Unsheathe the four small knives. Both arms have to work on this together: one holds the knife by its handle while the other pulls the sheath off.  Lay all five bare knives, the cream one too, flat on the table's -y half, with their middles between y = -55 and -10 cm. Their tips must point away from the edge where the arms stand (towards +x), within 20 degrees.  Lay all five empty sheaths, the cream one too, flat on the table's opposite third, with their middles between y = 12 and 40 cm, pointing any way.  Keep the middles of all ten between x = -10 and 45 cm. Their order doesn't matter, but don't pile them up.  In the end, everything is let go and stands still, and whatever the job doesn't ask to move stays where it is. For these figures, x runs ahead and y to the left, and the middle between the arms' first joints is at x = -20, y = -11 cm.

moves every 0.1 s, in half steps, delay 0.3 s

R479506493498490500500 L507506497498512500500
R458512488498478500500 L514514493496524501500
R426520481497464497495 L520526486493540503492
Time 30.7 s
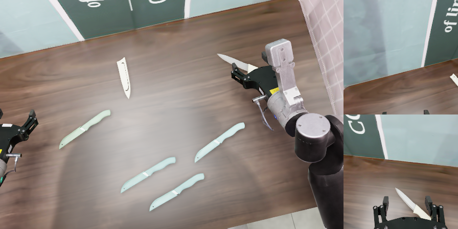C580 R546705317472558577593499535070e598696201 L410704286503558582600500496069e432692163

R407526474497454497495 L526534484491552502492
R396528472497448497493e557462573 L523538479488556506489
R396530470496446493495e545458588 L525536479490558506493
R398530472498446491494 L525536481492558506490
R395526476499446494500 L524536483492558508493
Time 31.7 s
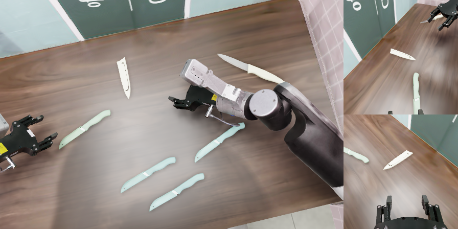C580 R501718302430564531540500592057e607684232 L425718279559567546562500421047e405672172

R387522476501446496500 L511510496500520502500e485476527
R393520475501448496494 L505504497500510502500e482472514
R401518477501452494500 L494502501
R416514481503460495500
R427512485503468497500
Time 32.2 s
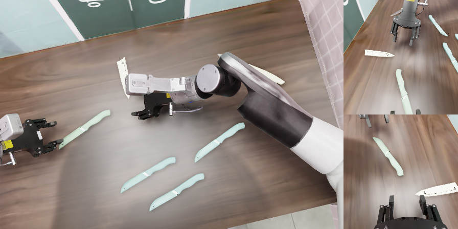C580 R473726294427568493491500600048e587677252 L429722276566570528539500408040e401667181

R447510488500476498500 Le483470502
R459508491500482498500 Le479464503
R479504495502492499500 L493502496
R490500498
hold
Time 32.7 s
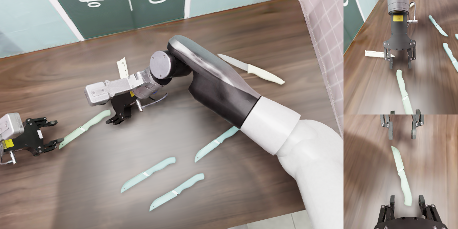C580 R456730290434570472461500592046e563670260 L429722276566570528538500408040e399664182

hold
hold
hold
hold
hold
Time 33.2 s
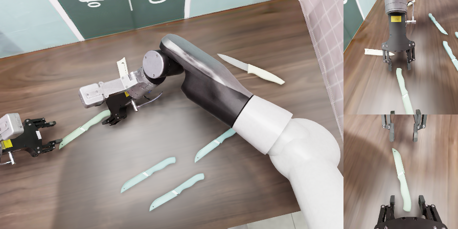C580 R454730289435571471459500591046e559668261 L428722276565571527538500408040e398662182

hold
hold
R485514492
R471528485
R464536477
R468538480 Le489478504
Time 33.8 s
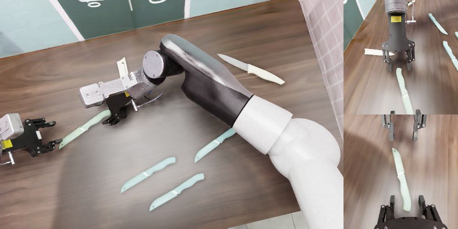C580 R454730289435571472459499591046e558669260 L428722276565571527538500408040e398661182

R478532487498498500489 Le487474505
R488524491498498500489e470490495 L495502497
R497512497499500498460
R506512499501500496463
R508510500501500496477
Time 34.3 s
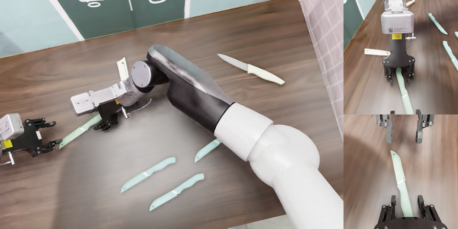C580 R446738286435570471459499591039e549669257 L428723276565571527538500408040e396659182

R506510499500500498483
R506510499500500498483
R508510500499500498483
R508490500
R510470500
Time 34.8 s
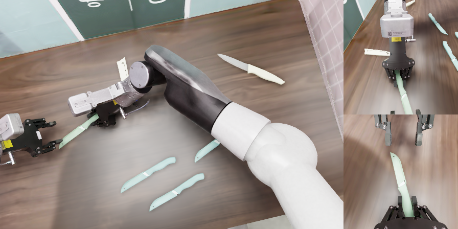C580 R446738286435570471459499591018e548668258 L428723276565571527538500408040e396658182

R544454506500510500490 L521500507500502500500
R572446510501520502490 L542500512500506500500e498492518
R597468516501526502490 L577500520500510500500e505500532
R597482514500526502490 L595500526498512500500
R584490509500522502490 L596498528500512498500
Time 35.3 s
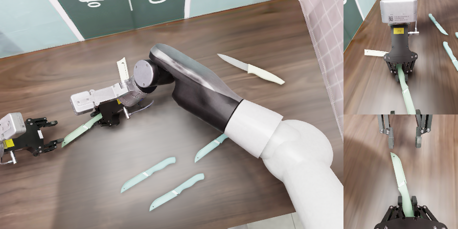C580 R451733286435571474464501593018e558669259 L431723277566571527538500407040e396659183

R568490508500518502490 L585500524500510500500
R546492505500512502490 L563500519500506500500
R532494505500508502490 L550500514
R512492501 L525502508e499494512
R502492500 L510502500e496490507
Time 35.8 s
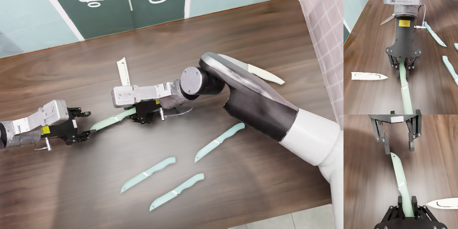C580 R472730289431571488483500598018e584674256 L451723283567571521530500405040e399661192

R496492499 L496500499
R498492501
R498492501
R498496500
R498496500
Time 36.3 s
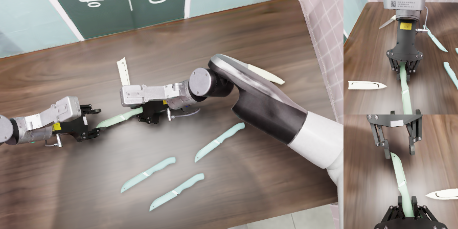C580 R475729290431571489485500599018e588675255 L456723284568571521529500404040e400661194

hold
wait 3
L517512498500492500500
L531522497500484500500
L530532495498490500494
L517534498500496500494
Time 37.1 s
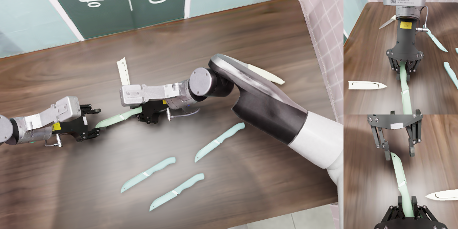C580 R475729290430571489485500599018e588675255 L456723284567571522530500405040e400662194

L510522502500498500462
L505510497500498500465
L502502500500500500478
L500500498500500500483
L500500500500500500483
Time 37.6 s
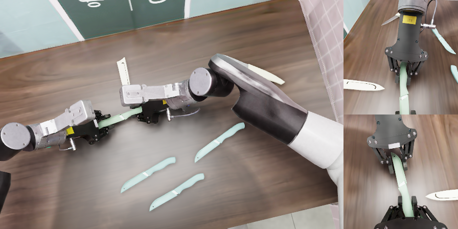C580 R475729290430571489485500599018e588675255 L461729284566571526536500407019e401664192

L502502500500500500483
R505500503 L493502496
R513500507 L483502492
R526500512 L462502485
R536500514 L447500482
R536500514 L447500482
R532502512 L453500483
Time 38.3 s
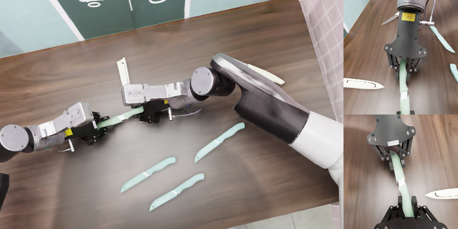C580 R476729290430571489485500599018e590674255 L459729283566571526536500407017e400664191

R516502502 L473498494
R505502497 L487498501
R499502496 L497496503
R499502496 L497496503
R501502494 L499496504
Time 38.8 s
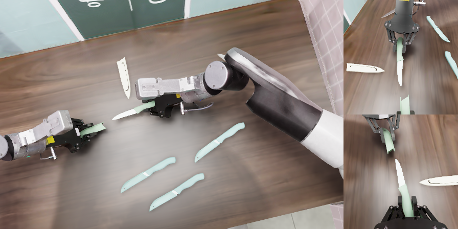C580 R483728294430571490486499599018e594673255 L449730279566571525536500407017e398661187

R501502496 L499496504
L499498504
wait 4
R508500500500512500490 L495498505
R516500500500524500490 L490498510500496500490
R531502497500540500490 L480500516
R540504497500552500490 L475500521500494500490
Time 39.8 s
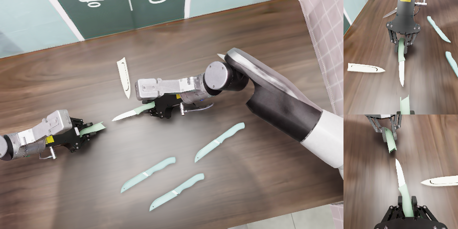C580 R483728293430571491487500599018e595674253 L449730279566571526536500407017e398661187

R545506490498556500490 L467498527500492500490
R544506488498556500490 L462498530500492500490
R544506488498556500490 L459498536500490500490
R540506485498556501490 L454498539500488500490
R539506484497558503490 L454498539500490500490
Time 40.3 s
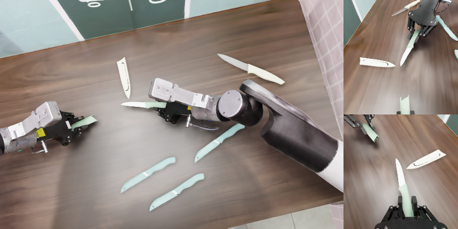C580 R492728295433571522529499596018e603682238 L442730284564571529541500409017e399661189

R539506484497558503490 L456500539500490500490
R537506484495558503490 L461504536500490500490
R539506484495558503490 L464508531500492500490
R538504486497558503490e425520407 L470514524500494500490e506494528
R538504488497560503490e428508422 L475520521500494500490e506494526
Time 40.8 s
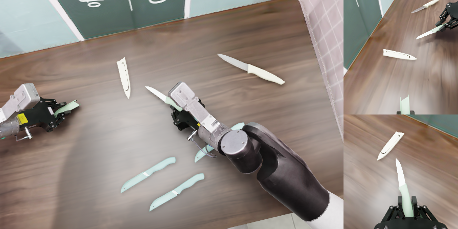C580 R504729294454570554574498567017e596696212 L431730294561571535550500413017e400662195

R533506489498554501490 L483528510
R527510488497550503490 L495530505
R523532491498538501490 L500528500
R516552491498528501490e497500497 L500526498
R512550494498514500490e521502515 L500520498
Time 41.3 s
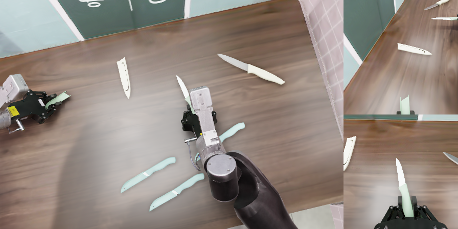C580 R515729293486570570598499520017e578700191 L424733299560570539554500416017e403662201

R504536499 L501518496
R501518502500498498523 L501512496500500502523
R500508500500500498523 L501510496498500501523
R502508499499500498519e513502513 L501508494498502501519
R505510495497500497505e513502513 L501506494
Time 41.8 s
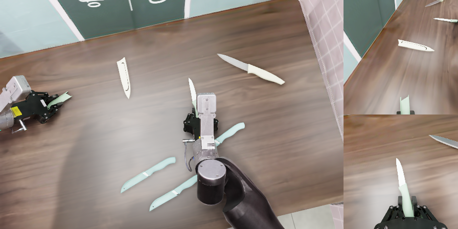C580 R518738292497570571600501504019e575700189 L424737300560570539554501416018e404663203

R505510497 L501506496
R505512497 L501506496
R505512495 L503504497
R505512495 L501502496
R505512495 L500502498
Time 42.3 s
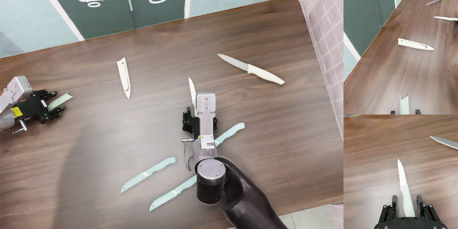C580 R517737293496570571600502504038e577700191 L424738299559571539554500416039e404663203

R505512495
R505512495
R505512495
R505512495
R505512495
R505512495
R505490495 L499482498
R505466495499498496500 L501460496
R493450488500478500500 L527442471502508499500
R482450479500458502500 L553434449503514497500
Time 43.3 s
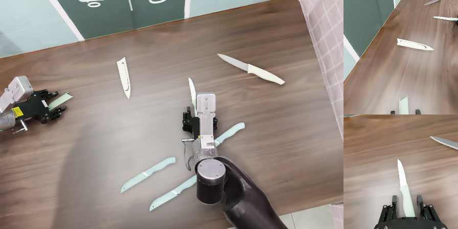C580 R518737292497571571600501504039e578700191 L424738299559571538554500416039e404663202

R487472475502448499500 L567452425502518499500
R488490473503444497500e617476552 L577468415504520499500
R489500469503442497500e622464567 L575478417502520499500
R488498473505444497500 L569480424500520500500
R490500473503444497500 L558480437500516500500
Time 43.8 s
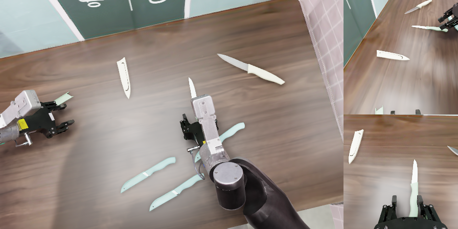C580 R513729287474571565594502535039e590698195 L435727286563571531545500410039e397658191

R487498475503442497500 L549484448502512499500
R489498477505442497500 L535490463502508499500
R491500477505444497500 L527492473500508498500
R491504477503444495500 L515494487
R488502479503444497500 L507494496
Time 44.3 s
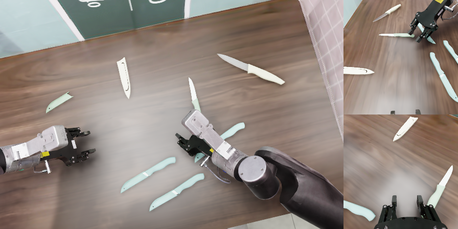C580 R507729277444570543563502578039e614686213 L450724269567571522532500405039e394653181

R488500481505444497500 L504494501
R488502481505444497500 L506494501
R486500480502446499500 L506494501
R486500480502446499500 L504494501
R484500480502446499500 L501496502
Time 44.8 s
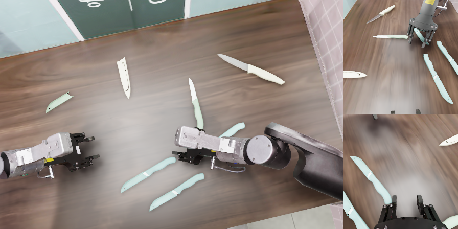C580 R503729268430570509514501599039e621673230 L452724267567571520529500404039e393652180

R482500481502450500500 L501498502
R482498488502458500500
R484500488502466500500
R488500491502474500500
R491500494502480499500
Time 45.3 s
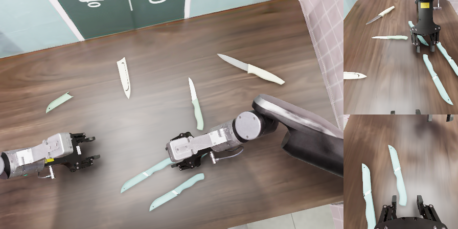C580 R499730260434570475466501594039e615670243 L452723266568571520529500404039e393652180

R494500499502490499500
R497500503
hold
hold
hold
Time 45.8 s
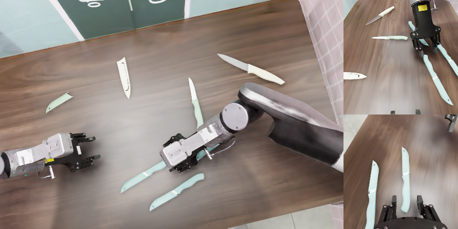C580 R497729258439571464449500586039e608670248 L452723266568571520529500404039e393652180

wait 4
R486512491
R471526483
R466534478
R472536481
R482530488498502500493
R490524491500502502493
R495512497500500500463
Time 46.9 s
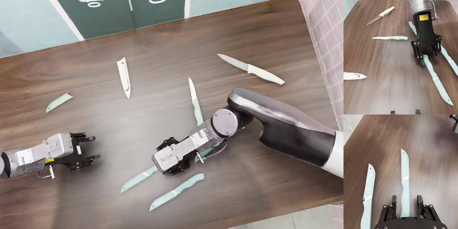C580 R492735255440571464449500586039e605673249 L452723267568571520529500404039e393652180

R499506498498500500466
R502502500500500500479
R502502500500502500483
R502502500500502500483
R502502500500500500483
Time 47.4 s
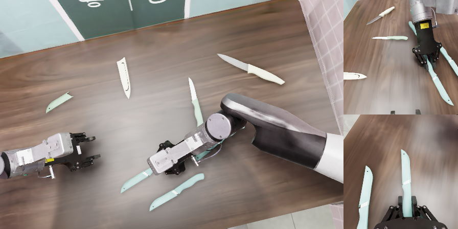C580 R490738254439571464449500586017e603675248 L452723267568571520529500404039e393652180

R501478504500502500490
R500456508
R486446550502514500490
R475450589502526500490
R472466596501528502490 L516500504
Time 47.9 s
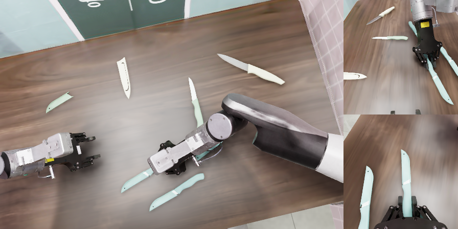C580 R490736254439571465450501587017e603674248 L452723267568571520529500404039e393652180

R475480582501524502490 L531500509
R482490560500516500490 L552502514
R486490542500512502490 L566506517
R491492521501506502490 L565516513
R496496507 L554524508
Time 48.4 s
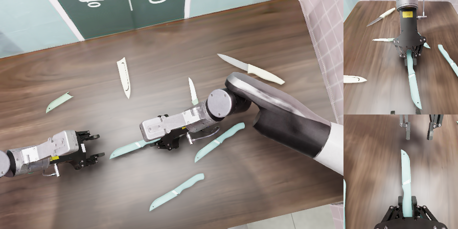C580 R486729272434571477468500595017e601673251 L456723268568570521530500404039e394654181

R496498501 L534528504
R496496501 L520528501
R496496501 L509520498
L503510495
L499504496
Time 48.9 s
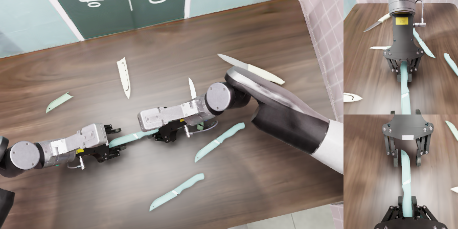C580 R485728276433571480471500596017e599673252 L468727272568570521529501404039e397660187

L499504496
L499504496
L499504496
L501504496
hold
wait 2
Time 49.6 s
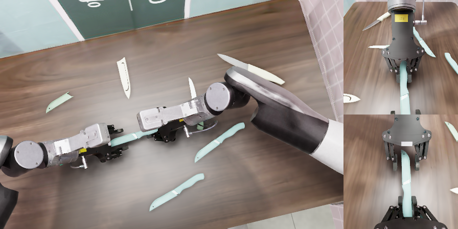C580 R485728276432571480471500596017e599673252 L469729272568570521529500404039e398661187

hold
L500500500500500500461
L500500500500500500461
L500500500500500500473
L500500500500500500483
L500500500500500500483
L500500500500500500483
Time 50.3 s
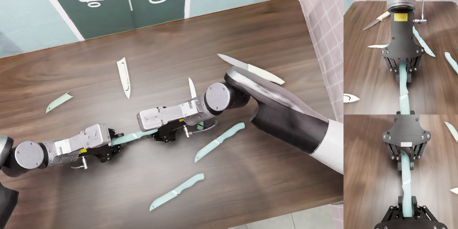C580 R485727276432571480471500596017e599673252 L469729272568570521529500404018e398661187

R508500502 L491500496
R514500503 L481500494
R527502508 L462502487
R535502510 L450500484
R538502513 L445500487
R535500510 L451500491
R520502503 L472498498
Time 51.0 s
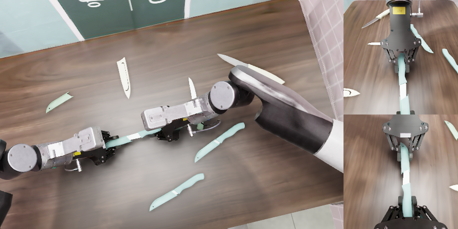C580 R488727277432571480471499596017e601672252 L464729270568570520528500404018e397659185

R507502497 L489498502
R501502494 L498496501
R503502497 L497496503
R503502497 L499496504
R503502497 L499496504
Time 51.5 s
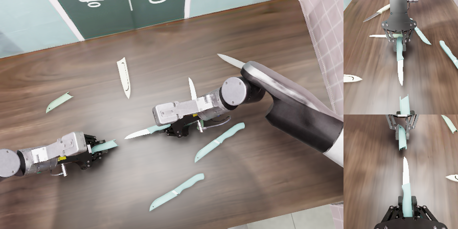C580 R492727279432571481472499596017e605671251 L457730268568571520529500404018e395656182

hold
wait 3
R507500506500512500490 L495500505500498500490
R516500512500522500490 L488500509500496500490
R530502521498538500490 L476498515500494500490
R539504527498550500490 L471498520500492500490
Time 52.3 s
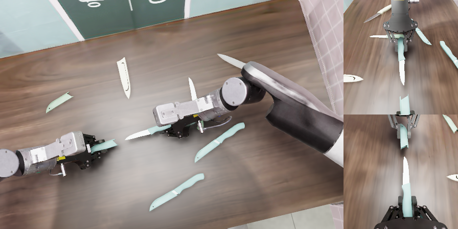C580 R493727279432571481473499596017e606671250 L457729268568571521529500404018e395656182

R546506525500554498490 L461498528500490500490
R548508525500554500490 L454498530500488500490
R546506523498554500490 L449498535502486500490
R548508523498556500490 L446498537502486500490
R544506523498556500490 L446498537500486500490
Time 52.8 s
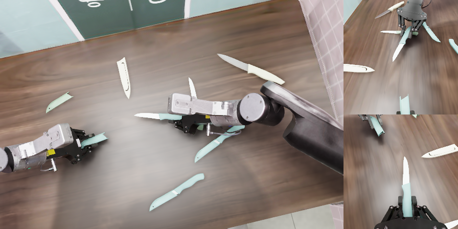C580 R501727287430571510513499599017e614674239 L449729273566571525536499407018e395656183

R543508520496556501490 L446498537500486500490
R540504522498556501490 L451500534500486500490
R540506522498556501490 L456504531500488500490
R538504521497556503490 L465512527500490500490
R538504523497556503490 L470516524502492500490
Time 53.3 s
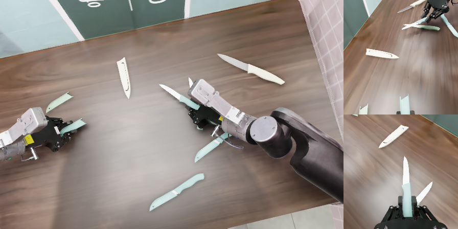C580 R514728295445571544561499579017e615683222 L435729281562571533548500412017e396657185

R534508520500554502490 L480522516
R530512519500550502490 L488526509
R522532513497536503490 L497526503
R516548510498524501490e476508488 L502526500
R512548503498512500490e498500500 L504522499
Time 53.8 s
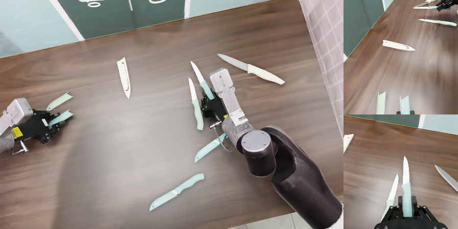C580 R525728303473570566592498540017e600695206 L427733287560570538554500416017e397659188

R500538498 L503518497
R500522498499500498523 L503512497498500501523
R502512499499500498523 L503508497498498501523
R500504500500500500519 L503506497500500500519
R500504500500500500505 L501506496
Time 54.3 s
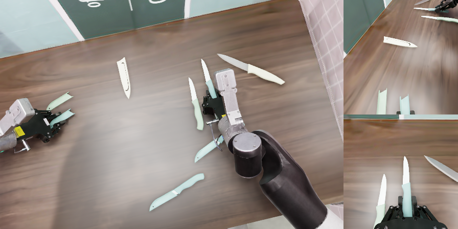C580 R528737305482570569597500525018e594698202 L427737287560570538554500416019e399661190

R502504500 L500504498
R502504499 L503502497
L503502497
hold
hold
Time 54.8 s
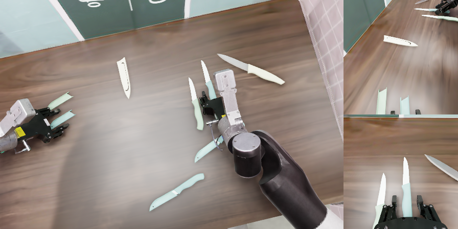C580 R528737305482570569597500525039e594698202 L427738287560570539554501416039e399661190

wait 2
R500478498 L500482500
R500456498500496500500 L502462499
R503446495501474502500 L532444487500506500500
R511452488502454500500 L559436475502514500500
R527470488505446497500 L585452462502520500500
R528484486504442499500e635398554 L597468455502522500500
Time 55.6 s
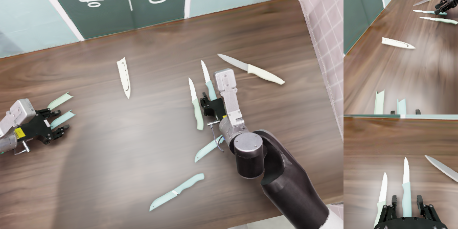C580 R527734303478572566595501531039e597696203 L429734286560571537553499415039e397659188

R530492484505442497500 L597480453502520500500
R531496482503442495500 L588486455500518500500
R529498482503442497500 L570488463500516500500
R528496484503442497500 L558490470500514500500
R526498484503442497500 L542494479500510500500
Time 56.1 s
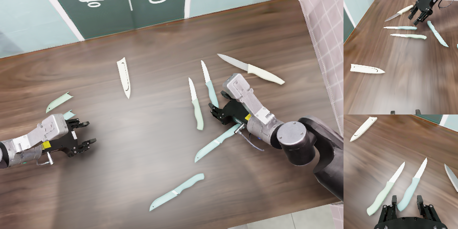C580 R531729297447571547568502574039e625676214 L451724275565571527538500408039e395655183

R524494487502442499500 L532494487500506500500
R522494487502442500500 L515498495
R519492488504442501500 L506500499
R517494488504444501500
R511492486501444502500
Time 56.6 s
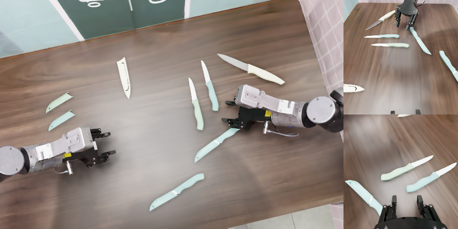C580 R537730289431571512518501598039e633661224 L462722269568571521530500405039e395655183

R511492486501444502500
R509492488503446503500
R506492491503456503500
R502492492501462502500e477484548
R501494496501472502500e487466548
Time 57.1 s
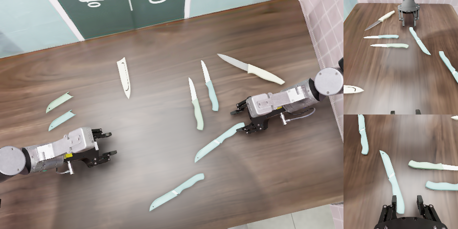C580 R543730283434571475466501594039e627662234 L463723269568571521530500404039e395655183

R504492501502478499500
R503492505502488499500
R497494505
R494496501
R494496499
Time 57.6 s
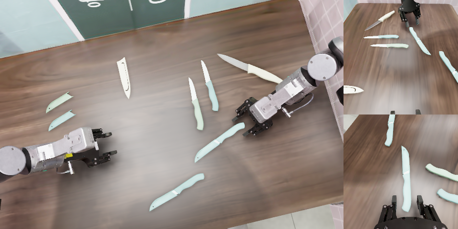C580 R545730280443571458442501582039e622660243 L463723269568571521530500404039e395655183

R494496501
R494496501
R494496499
R498498500
hold
hold
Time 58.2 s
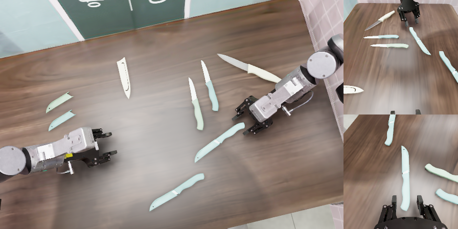C580 R545730281443571458441501581039e622659244 L463723269568571521530500404039e395655183

hold
R486512491
R472524481
R467534472500502500500
R471536475e496498507
R484532482498500500492e495492513
R494520492500498500492
